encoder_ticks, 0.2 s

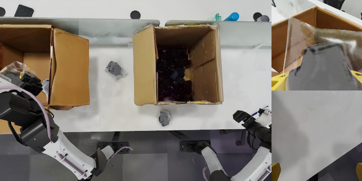R joints -45 70 74 -70 -4 -9, 197 -449 218, 33 -23 -91, -57 -82 0, 93. L joints 37 101 126 -51 -7 -7, 368 577 428, 63 65 -43, 73 -68 5, 66. Camera 294 172 984, 8 -5 -100, -1 -100 5
1540,2845,2887,1246,2006,1949,93,2472,3194,3480,1463,1965,1966,66

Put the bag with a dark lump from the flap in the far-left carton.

1540,2845,2887,1246,2006,1949,94,2529,3284,3447,1581,2041,2029,26
